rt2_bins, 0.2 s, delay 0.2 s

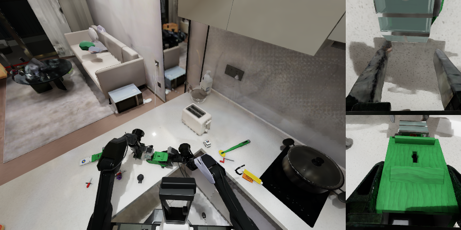R 425 99 62, 14 95 -27, 99 -15 0, 66. L 440 237 54, 13 -13 -98, -98 15 -15, 54. Camera -50 2 966, 70 3 -72, 4 -100 0

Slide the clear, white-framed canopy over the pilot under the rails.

0 128 128 128 128 128 128 122 128 128 129 128 128 128 120
